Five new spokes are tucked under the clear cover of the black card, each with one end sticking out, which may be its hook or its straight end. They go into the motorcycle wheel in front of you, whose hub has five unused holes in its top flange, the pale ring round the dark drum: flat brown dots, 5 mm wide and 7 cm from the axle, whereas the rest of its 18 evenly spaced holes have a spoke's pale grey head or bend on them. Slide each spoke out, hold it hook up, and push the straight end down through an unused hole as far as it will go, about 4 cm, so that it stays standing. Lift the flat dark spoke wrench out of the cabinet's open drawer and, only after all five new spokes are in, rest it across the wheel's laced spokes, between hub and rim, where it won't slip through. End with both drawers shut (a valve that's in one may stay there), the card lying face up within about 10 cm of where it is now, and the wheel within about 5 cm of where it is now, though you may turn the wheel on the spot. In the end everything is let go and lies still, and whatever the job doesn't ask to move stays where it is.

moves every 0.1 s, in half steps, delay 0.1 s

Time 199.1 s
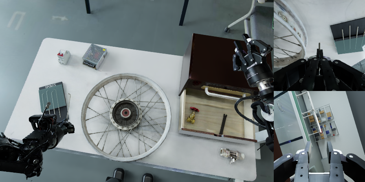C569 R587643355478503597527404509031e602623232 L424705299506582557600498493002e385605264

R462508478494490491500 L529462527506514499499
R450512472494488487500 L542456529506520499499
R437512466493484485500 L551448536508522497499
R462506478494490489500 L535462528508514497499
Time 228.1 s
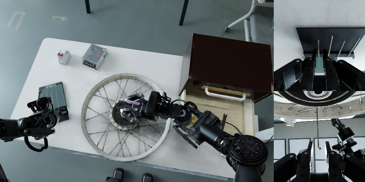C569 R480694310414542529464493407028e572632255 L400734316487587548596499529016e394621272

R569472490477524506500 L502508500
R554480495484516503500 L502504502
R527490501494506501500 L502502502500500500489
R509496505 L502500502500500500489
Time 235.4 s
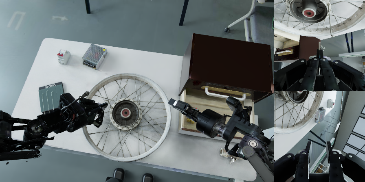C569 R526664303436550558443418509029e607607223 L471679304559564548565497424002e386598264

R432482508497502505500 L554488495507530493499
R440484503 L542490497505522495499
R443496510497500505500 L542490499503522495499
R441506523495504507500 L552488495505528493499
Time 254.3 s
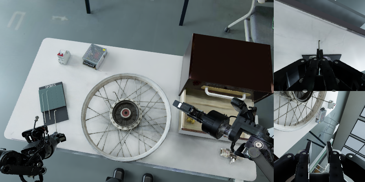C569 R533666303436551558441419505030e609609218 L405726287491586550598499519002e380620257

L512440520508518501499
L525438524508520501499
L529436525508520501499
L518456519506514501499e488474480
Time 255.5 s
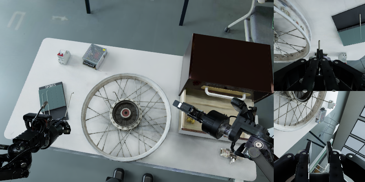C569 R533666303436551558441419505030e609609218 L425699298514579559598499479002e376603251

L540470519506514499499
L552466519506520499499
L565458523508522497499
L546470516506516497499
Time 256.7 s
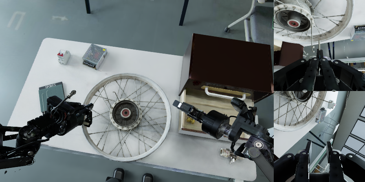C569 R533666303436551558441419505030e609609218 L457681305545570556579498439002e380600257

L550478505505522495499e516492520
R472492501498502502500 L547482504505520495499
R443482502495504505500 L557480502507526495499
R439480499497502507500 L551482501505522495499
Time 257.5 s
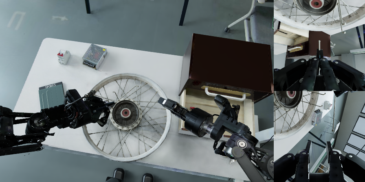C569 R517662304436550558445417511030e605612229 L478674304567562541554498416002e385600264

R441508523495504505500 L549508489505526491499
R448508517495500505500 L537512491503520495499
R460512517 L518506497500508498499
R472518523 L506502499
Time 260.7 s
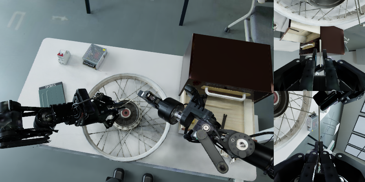C569 R501669314435550558448416514002e593620244 L484675302575558533542498409016e386601266

R495496495507490493499 L456468481
R490492488514478487499 L446460479
R493488493510482490499 L461472489
R491490495510484490499 L454486502501486504500
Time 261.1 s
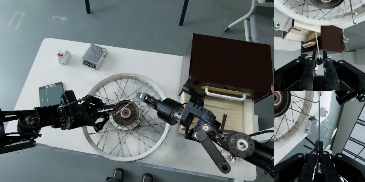C569 R499668312432550554442419504002e593618244 L476669299575558533542498409016e380597257

R484490489512480490499 L436494505497478507500
R481488487513482492499 L436496507497476505500
R480492489511484492499 L437502509497478505500
R478496488511482492499 L430512508497478505500
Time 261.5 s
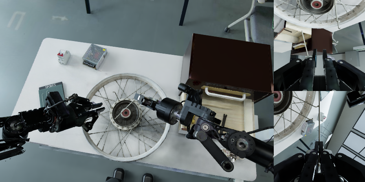C569 R496667310430551549437423490002e593616245 L464668300567561542555498416016e376595248

R476496488513480492499 L424516509497476507500
R483496493509486494499 L448512505497484505500
R483498493509486494499 L450516505496484503500
R480502491511484492499 L437524509495480505500
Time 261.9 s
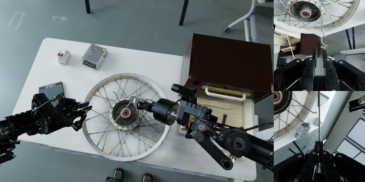C569 R492667308427552545435428477002e591615247 L453670301559564549565498424016e373594240

R476504490513482492499 L425530511495476507500
R483500495509486494499 L448520507497484505500
R483502495507486495499 L450524507496484503500
R481506493511484494499 L439530511494480503500
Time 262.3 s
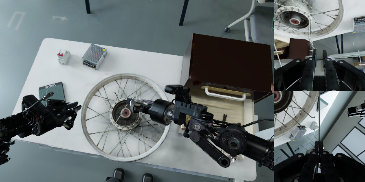C569 R489668307425553540434433465002e589615249 L442675303551567555574498433016e372593237

R476508492513480492499 L427538511493476505500
R483504495507486495499 L450526507497484505500
R483504497510486496499 L452528504496484503500
R481508493513484494499 L443534508494480503500
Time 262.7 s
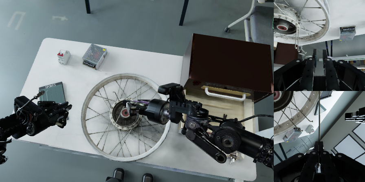C569 R485669305423553536436439453002e586615251 L431680305542569559582498443016e372593236

R478510492513482494499 L430542508493476505500
R483504495508486497499 L454530506494486503500
R483508497509484494499 L456532504494484503500
R479512496515480493499 L448538507494478503500
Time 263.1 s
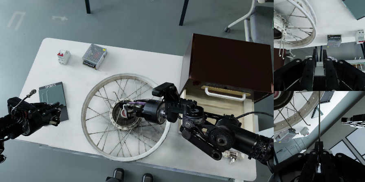C569 R482672304421554531440446441002e583615253 L420687308532572561590498455016e372594237

R476512492513480494499 L444542506492478503500
R474514492513478494499 L445544508490476504500
R473514495517476495499 L443548508490472504500
R479512496513482496499 L456538504492480503500
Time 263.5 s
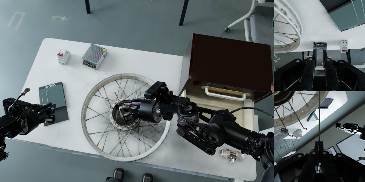C569 R477675302420554524448456427002e579615256 L408695310519576562596498473016e373596242

R477514494513480496499 L458540503492478503500
R473518495519474495499 L448548507492470503500
R479512496513480496499 L466538502492480501500
R481510495513480496499 L468542502492480501500
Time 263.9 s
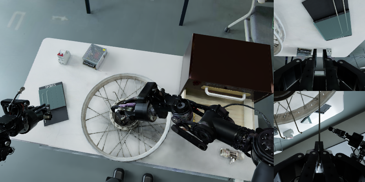C569 R473678301418555518458465416002e574616258 L400702311507580560599499490016e374599248

R479514496519474495499 L458550505490472502500
R484508499514482498499 L472536503492482501500
R486506498514482498499 L478538504494480499500
R486508498518476497499 L472548505492474499500
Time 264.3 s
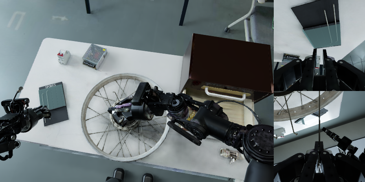C569 R471681300418556512470476408002e570617260 L393710312497583556600498507016e377603253

R487506498512482498499 L482538501494482501500
R490502500512484498499 L492532501494484501500
R492502499514482498499 L492536499494482499500
R492502499512484498499 L494536501496484499500e508530513
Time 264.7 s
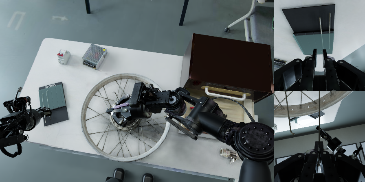C569 R469682300418556506483485403002e566617261 L390718313490585551598499522016e379608257

R492502499508488499499 L494530499496488499500
R494500501506492499499 L495520497496492499500
R496504503 L498508498
R497510505
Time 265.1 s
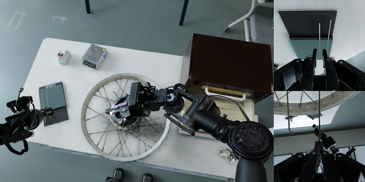C569 R468683300418557503489490401002e563617262 L389721313487586549596498528016e380611259

R496514503
R496512501
R496510501
R496512503
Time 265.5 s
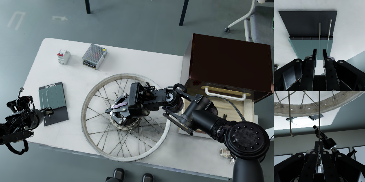C569 R468685301418557504489490401002e562619262 L389721313487586549596499528016e380611259

R496508501
R498504498
hold
hold
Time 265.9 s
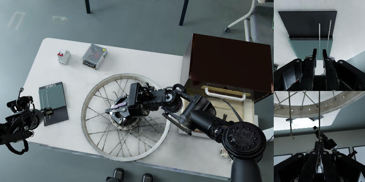C569 R467686301418557503489490401002e561620262 L389721313487586549596499528016e380611259

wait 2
R498502500
R496502501
R496506501
R498508502
R498510502
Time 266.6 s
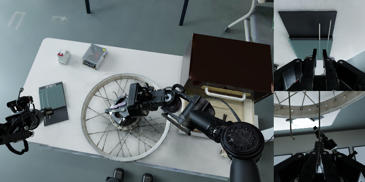C569 R467687301418557503489490401002e560620262 L389721313487586549596499528016e380611259

R498508502
R498508500
R498508502
R498506502
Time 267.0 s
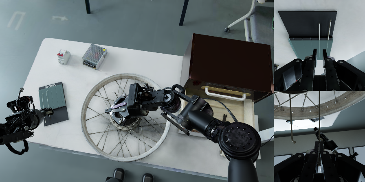C569 R467689302418557503489490401002e560622262 L389721313487586549596499528016e380611259

R498506502
R501508496502500502499
R503510493505500503499
R505510493505502503499
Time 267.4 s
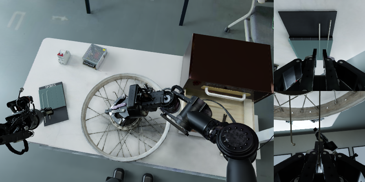C569 R467690301417556504490491401002e560623262 L389721313487586549596499528016e380611259

R505510495507502503499
R507510493507500503499
R507512493507500503499
R506508497
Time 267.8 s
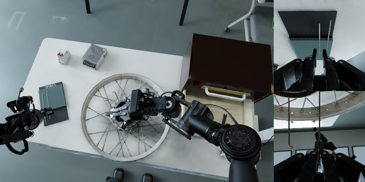C569 R467692299416554507490496401002e562624261 L389721313487586549596499528016e380611259

R506508497505502503499
R506508497507502503499
R507512493507500503499
R506508497
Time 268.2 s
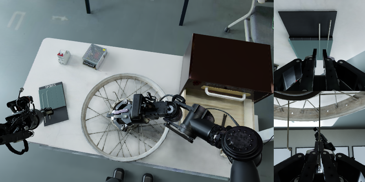C569 R468694298415552509490500401002e563626260 L389721313487586549596499528016e380611259

R506510499
R504512499502502502499
R502512500
R502514500
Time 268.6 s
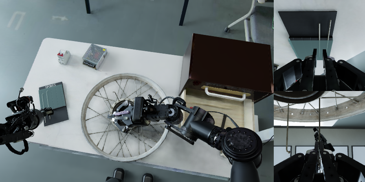C569 R468696297414551510489501401002e564628259 L389721313487586549596499528016e380611259

R500514502
R500514500
R500510500
R500510500
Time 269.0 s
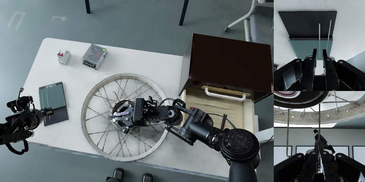C569 R469699298414551510489501401002e563629259 L389721313487586549596499528016e380611259

R500508500
R500508500
R500506500
R500506500
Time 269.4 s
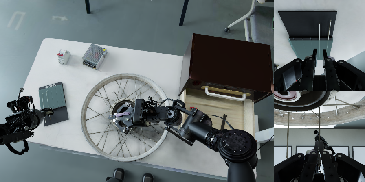C569 R469700298414551510489501401002e563630259 L389721313487586549596499528016e380611259

R500508500
R500500500
R500500500
R500498500
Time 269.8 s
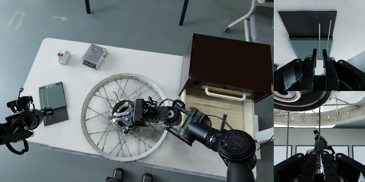C569 R468700298414550510489501401002e562631259 L389721313487586549596499528016e380611259

R502498502
hold
R503500504
R503500504
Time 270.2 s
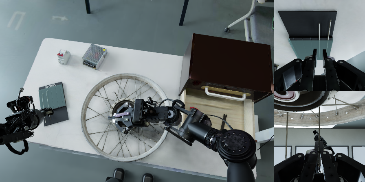C569 R468700298414551510489501401002e562631259 L389721313487586549596499528016e380611259

R503500504500500502521
R501498504500500502521
R500500502500502500516
hold
hold
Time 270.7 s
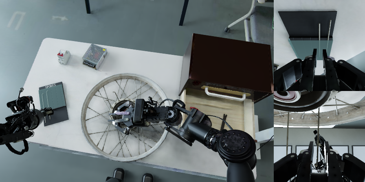C569 R468700297414550510489501401021e562631259 L389721313487586549596499528016e380611259

R503498504
R503498504
R516490501 L500528500
R533480500 L500556500
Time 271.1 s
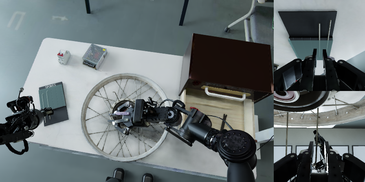C569 R469700297414550510489501401021e565630258 L389723313487586549596499528016e381613260

R553470501 L504562497
R563464501 L506552497
R547474502 L504530499
R537484502492512501509 L504518499
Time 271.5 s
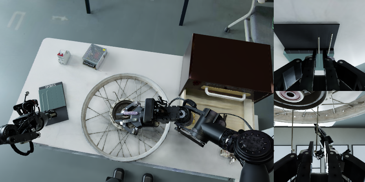C569 R479694297414550510489501401021e573625257 L389733313487586548596499528016e384620262

R534486498480522503509 L502514502
R549478502476528504506 L502512502
R559474502476530504500 L502508502
R541482503486518502500 L502504502500500500489
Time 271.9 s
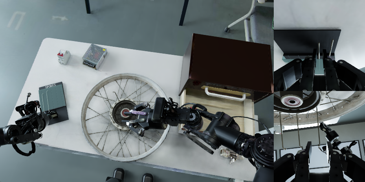C569 R487690296415550517472485405030e580622254 L389735313487586549596499528016e384622263

R517492503496506501500 L502502500500500500489
L500500500502500500495
hold
hold
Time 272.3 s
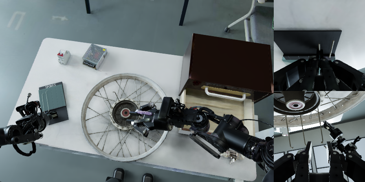C569 R489690296416550519470483406030e584621252 L389736313487586549596499528003e385623263

hold
R523486502490512502500 L505498491
R547476502480524503500 L507498483498500500500
R560472506481528505500 L510498456
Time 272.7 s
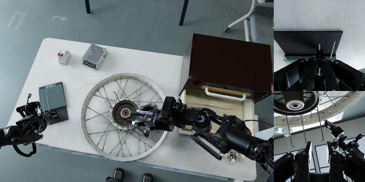C569 R493687296416550522462476410030e587619250 L390736311487586549596499528003e384623262

R558472506481526505500 L515498436
R540482505486518502500 L513502445
R540482507487518504500 L513502445496500499500
R546476506483522507500 L516498438
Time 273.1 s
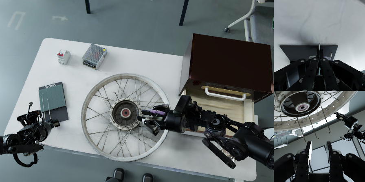C569 R502683297418550528451464421030e594615244 L393735301487586549596499528003e383622260

R540482505487518504500 L511502445
R540482505487518504500 L512502443e488510480
R544474508483522507500 L515500436e486514476
R538480510489518504500 L512502441
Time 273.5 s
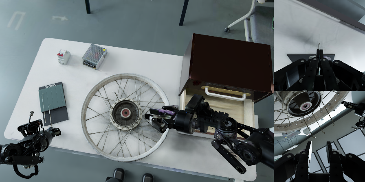C569 R510678298420550534442453434030e599612239 L397735289487587548596499527003e381623258

R542478509487520504500 L506502462498498500496
R550472507481526509500 L504500475
R557468512479530510500 L505488481
R557470512479528510500 L504474487e482480481
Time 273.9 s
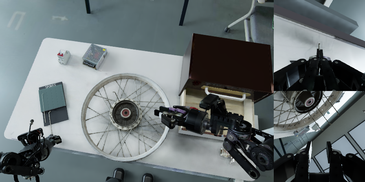C569 R519673300424550540435441451030e603608232 L398735283487587547596499528002e380624256

R548472510482528511500 L500478498e482484479
R540478509484528511500 L495492497
R523488504489516506500 L497500496
R521492502489516506500
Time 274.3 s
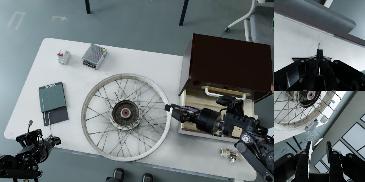C569 R527669302427550547433432469030e606605226 L398732283487587547596499528002e378623254

R519490505485520509500
R517492503487518508500
R515492503489516508500 Le492500487
R515492503487518508500 Le491500485
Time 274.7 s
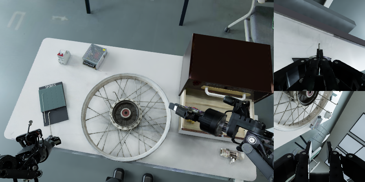C569 R530667302430550551435426485030e607604223 L399732283487587548596499528002e378623253

R515494503487518508500 L495500497
R513494504488522510500
R513492504484528515500
R508498499489516508500
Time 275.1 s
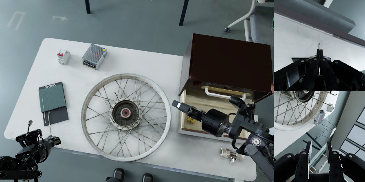C569 R533665303435550557441419503030e608604221 L398732283487587547596499528002e377623252

R504502497
hold
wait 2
L507470507502512500499
L513442514506522501499
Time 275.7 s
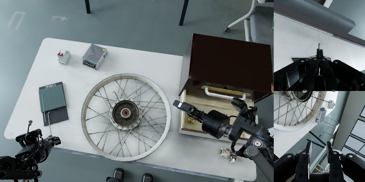C569 R533666303436551558441419506030e608603220 L399730283489587548597499524002e376621251

L507434517509522503499
L514438520507522503499
L523438524509522503499
L527442526508520501499
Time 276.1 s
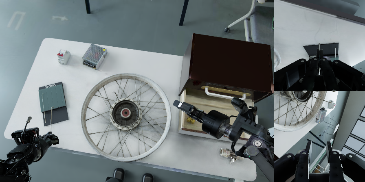C569 R533666303436551558441419505030e608603220 L403717287497584554600499507002e374612248

L531448525508522501499
L540446530510524500499
L539450528508522499499
L544454529508522499499
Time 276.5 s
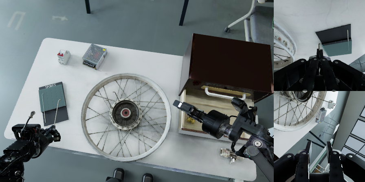C569 R533666303436551558441419505030e608603220 L411707291507582558600499490002e373605246

L548452532510524498499
L550456528510522498499
L550458528510522498499
L557460526508524497499
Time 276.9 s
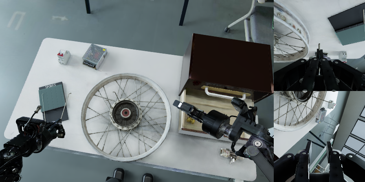C569 R533666303436551558441419505030e608603220 L421699295517578560597499474002e373602244

L555462525508522497499
L555462525510522496499
L561462524510524496499
L559464522508524497499
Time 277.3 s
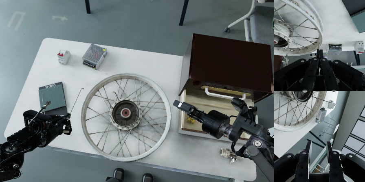C569 R533666303436551558441419505030e608603220 L432692300529575560591498458002e373601245

L562466519508524497499
L566466519507524495499
L566470517507524495499
L564470517507524495499
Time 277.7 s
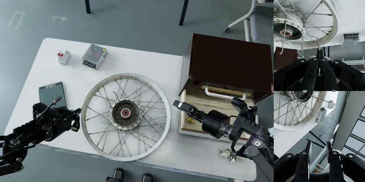C569 R533666303436551558441419505030e608603220 L445686302541571557582498443002e374601247

L566470515507526495499
L564472515507524495499
R478490502498502502500 L565474511507522495499
R454482504497504505500 L570472508507524495499e510518525
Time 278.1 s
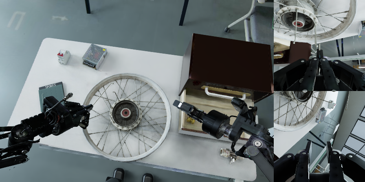C569 R533665303437551558441419507030e608603222 L457681304553567552572498430002e376602252

R441478502497502507500 L568474506507524495499e512518524
R440482503495500507500 L565480503505524493499
R438484507495502505500 L569482498505524493499
R442486506497502505500 L567480500505522493499
